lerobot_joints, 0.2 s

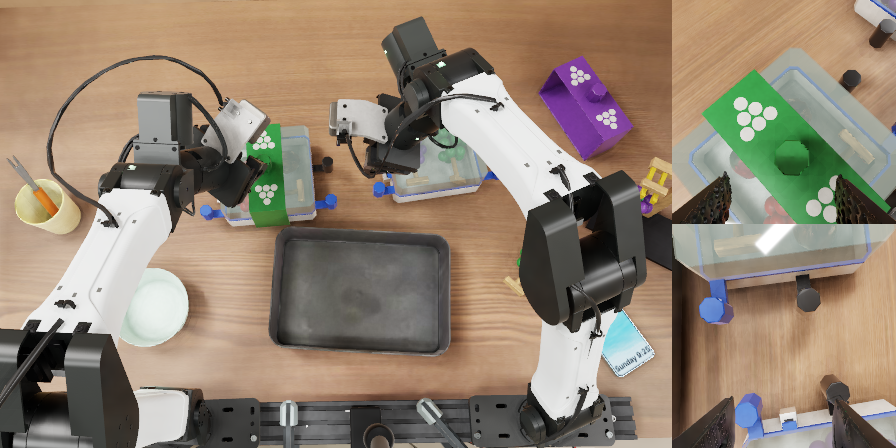R joints 23 119 97 -56 -22 -61, 384 -17 115, 1 42 -91, 100 -6 -2, 45. L joints -5 87 55 -25 21 29, 369 165 143, 48 -40 -78, -64 -77 0, 53. Camera 28 34 902, 30 0 -95, -2 -100 -1
{"right_j1.pos": 23.0, "right_j2.pos": 119.3, "right_j3.pos": 97.1, "right_j4.pos": -56.4, "right_j5.pos": -22.3, "right_j6.pos": -61.2, "right_grip.pos": 46, "left_j1.pos": -5.0, "left_j2.pos": 87.3, "left_j3.pos": 55.3, "left_j4.pos": -24.6, "left_j5.pos": 21.2, "left_j6.pos": 29.4, "left_grip.pos": 55}

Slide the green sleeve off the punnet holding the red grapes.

{"right_j1.pos": 25.3, "right_j2.pos": 131.5, "right_j3.pos": 108.7, "right_j4.pos": -57.3, "right_j5.pos": -25.5, "right_j6.pos": -66.2, "right_grip.pos": 46, "left_j1.pos": -5.2, "left_j2.pos": 87.0, "left_j3.pos": 54.8, "left_j4.pos": -25.0, "left_j5.pos": 21.9, "left_j6.pos": 29.7, "left_grip.pos": 56}
